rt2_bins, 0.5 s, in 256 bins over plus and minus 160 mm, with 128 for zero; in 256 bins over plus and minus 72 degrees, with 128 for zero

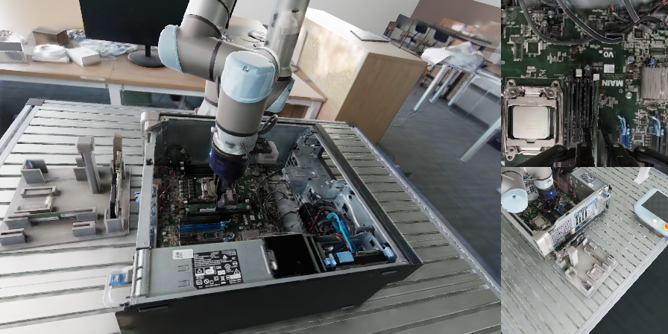R 410 -60 59, 0 0 -100, 100 0 0, 12. Camera 774 -177 505, -70 31 -64, 22 95 22

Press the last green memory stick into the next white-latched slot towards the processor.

0 128 124 220 128 128 129 215
